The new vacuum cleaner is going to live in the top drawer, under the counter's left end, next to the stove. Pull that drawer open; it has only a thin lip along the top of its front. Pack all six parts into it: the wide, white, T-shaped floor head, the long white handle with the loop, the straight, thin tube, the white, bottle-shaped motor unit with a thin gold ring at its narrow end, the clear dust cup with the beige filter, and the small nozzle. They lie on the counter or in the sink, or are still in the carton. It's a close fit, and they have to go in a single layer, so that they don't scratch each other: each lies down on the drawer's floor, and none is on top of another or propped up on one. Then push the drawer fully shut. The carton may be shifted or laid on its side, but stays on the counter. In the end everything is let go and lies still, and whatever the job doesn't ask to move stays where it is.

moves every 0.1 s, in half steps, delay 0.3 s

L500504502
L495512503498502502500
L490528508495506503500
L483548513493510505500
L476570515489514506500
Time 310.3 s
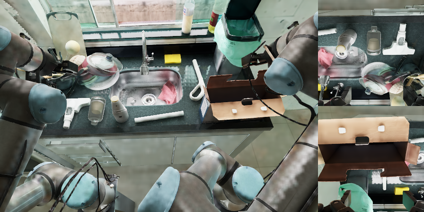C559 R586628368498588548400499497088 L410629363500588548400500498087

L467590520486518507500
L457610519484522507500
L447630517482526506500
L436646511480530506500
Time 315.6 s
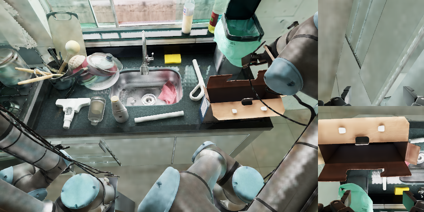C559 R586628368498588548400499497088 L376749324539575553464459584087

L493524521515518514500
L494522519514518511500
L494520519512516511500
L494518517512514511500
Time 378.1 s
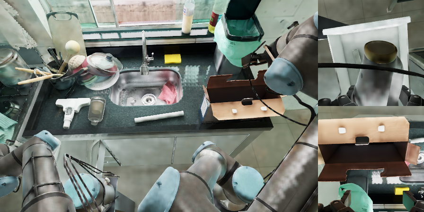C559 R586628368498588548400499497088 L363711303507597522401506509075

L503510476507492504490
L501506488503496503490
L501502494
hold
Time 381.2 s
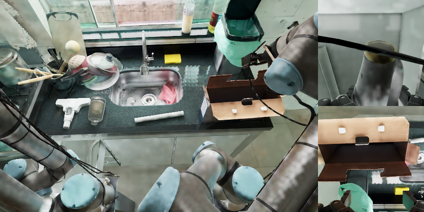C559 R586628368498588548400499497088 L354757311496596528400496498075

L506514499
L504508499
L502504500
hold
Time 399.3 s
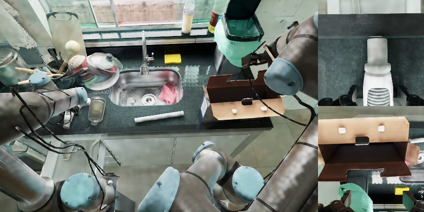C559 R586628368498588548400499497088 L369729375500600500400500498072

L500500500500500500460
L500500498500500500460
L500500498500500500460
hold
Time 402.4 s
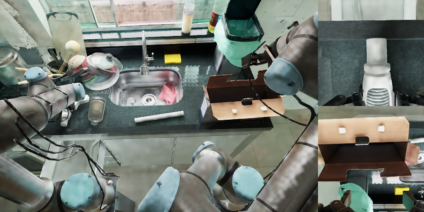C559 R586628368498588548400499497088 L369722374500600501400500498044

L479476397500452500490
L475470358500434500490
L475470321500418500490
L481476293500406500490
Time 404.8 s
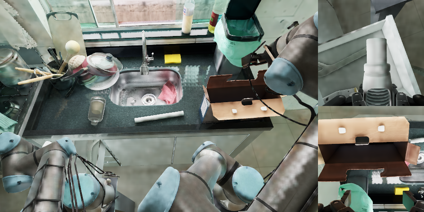C559 R586628368498588548400499497088 L370723301500600500468500405044

L496512509500496500490
L490526516500492500490
L484546525500488500490
L481564531500484500490
L478582534500478500490
L479596532500476500490
L482608529500472500490
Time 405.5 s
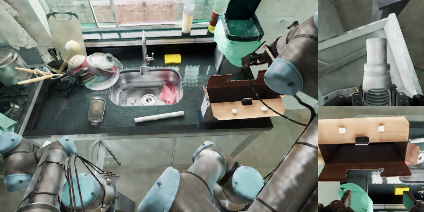C559 R586628368498588548400499497088 L369726303500600500471500404044

L485614523500470500490
L489616514500470500490
L493614505500470500490
L498608498500472500490
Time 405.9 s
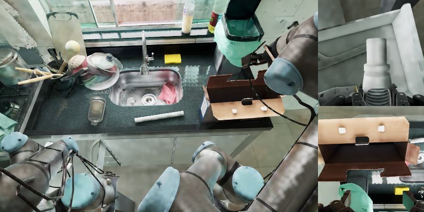C559 R586628368498588548400499497088 L366736307500600500480500402044

L502598490500474500490
L505586487500476502490
L507570487500480502490
L504550489500486500490
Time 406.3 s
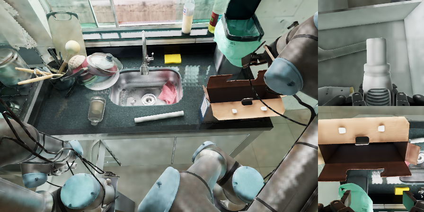C559 R586628368498588548400499497088 L365750308500600500492500400044

L504532493500490500490
L501518494
L501510496
L500504498
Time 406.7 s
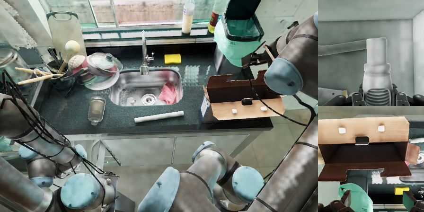C559 R586628368498588548400499497088 L365759307500600500501500400044

hold
hold
hold
L498512498
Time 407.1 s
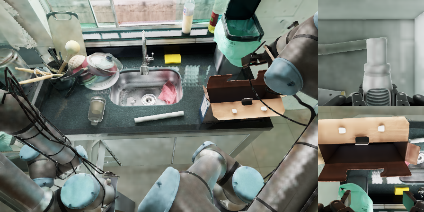C559 R586628368498588548400499497088 L366760306500600500503500400044

L495524495
L491534492
L490536492
L487540493
L487542493
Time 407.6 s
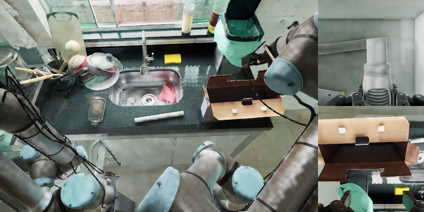C559 R586628368498588548400499497088 L365761306500600500503500400044

L487544493
L488546491
L491536494
L491536494
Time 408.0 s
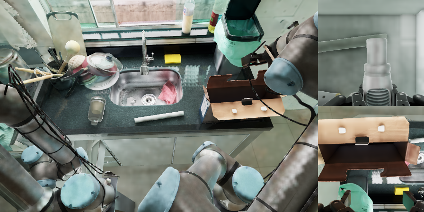C559 R586628368498588548400499497088 L364766305500600500503500400044

L491538494
L491540496
L491544494
L493546496
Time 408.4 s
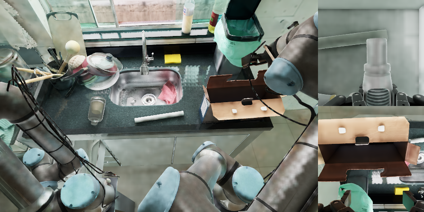C559 R586628368498588548400499497088 L363771304500600500503500400044

L495548497
L496550499
L496546499
L498540500
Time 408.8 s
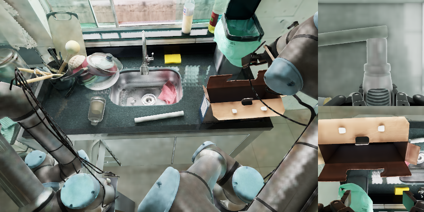C559 R586628368498588548400499497088 L362776303500600500503500400044

L498534500
L498528502
L498524502
L500516502
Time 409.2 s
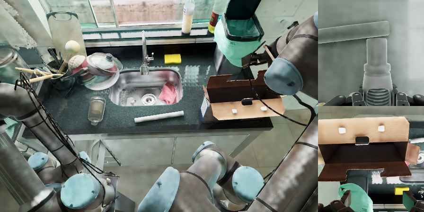C559 R586628368498588548400499497088 L362782303500600500503500400044

L500510502
L500506502500502500514
L500502502500502500513
L500502502500502500513
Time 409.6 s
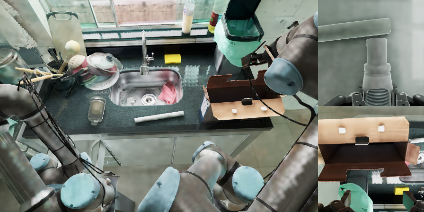C559 R586628368498588548400499497088 L362785302500600500503500400044

L500500502500500500513
L500500502500500500512
hold
hold
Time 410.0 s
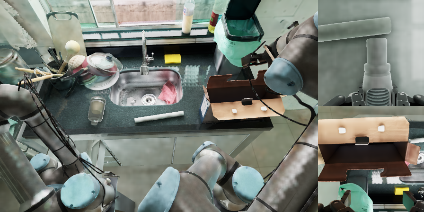C559 R586628368498588548400499497088 L362785303500600500503500400051

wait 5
L500488500
L500476500
L500470498
L500462498
L500458498
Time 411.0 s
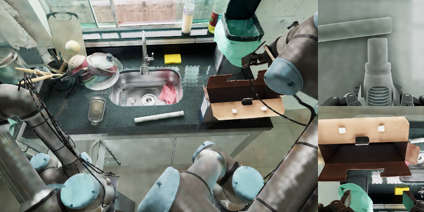C559 R586628368498588548400499497088 L362785303500600500503500400057

L500456498
L501454496
L501454496
L501454496
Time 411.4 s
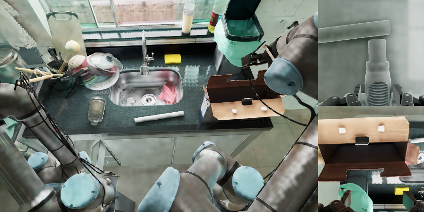C559 R586628368498588548400499497088 L361780303500600500503500400057

L501464496
L500476498
L500486498
L502494498
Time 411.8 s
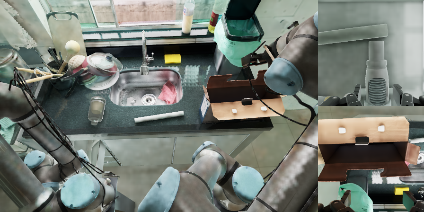C559 R586628368498588548400499497088 L361775303500600500503500400057

hold
hold
hold
hold
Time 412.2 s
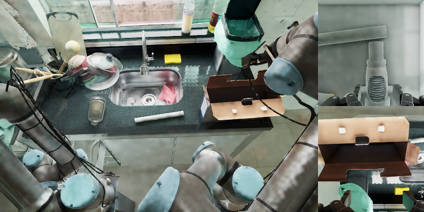C559 R586628368498588548400499497088 L361773303500600500503500400057

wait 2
L498498502
L497492505500504500500
L497482512500506500500
L496468520502510500500
L496454530502514502500
L494438536502518502500
L498424538500522500500
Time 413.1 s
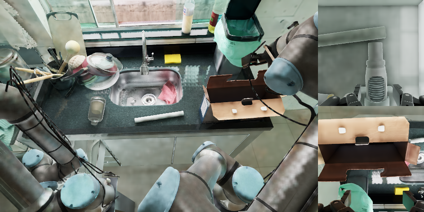C559 R586628368498588548400499497088 L362772303500600500502500400057

L500410539500526500500
L504398538500528500500
L509388535500532500500
L516380530500532500500
